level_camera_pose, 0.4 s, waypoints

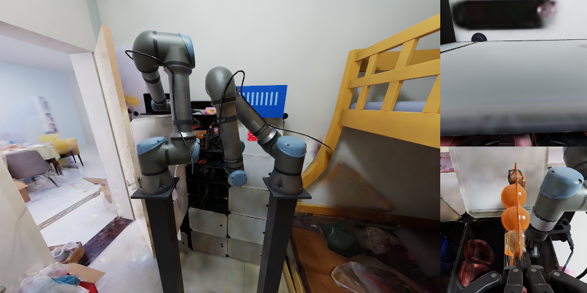R -102 201 882, -64 -3 76, 5 -100 0, 3. L -208 157 1201, 20 17 96, 98 1 -21, 16. Camera 387, 0 30 95, 100 0 0
R475550471436497576505400500003 L448539550520517596598501479016

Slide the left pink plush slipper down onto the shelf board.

R474550467434498575505400501000 L448539550520518596598501479016
